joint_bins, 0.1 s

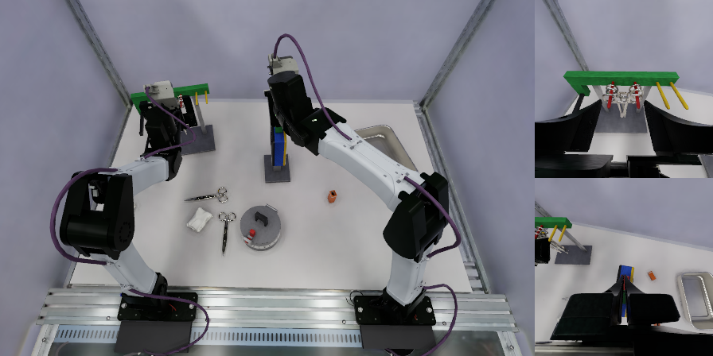R joints 39 110 104 -21 24 11, 463 -2 271, 89 20 -42, 23 -97 1, 0. L joints -5 101 56 41 -17 -1, 522 310 208, 98 21 -6, 21 -98 -1, 82. Camera -110 12 854, 52 2 -85, 2 -100 -1

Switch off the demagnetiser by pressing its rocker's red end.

128 128 124 131 128 128 0 127 124 124 129 127 128 247
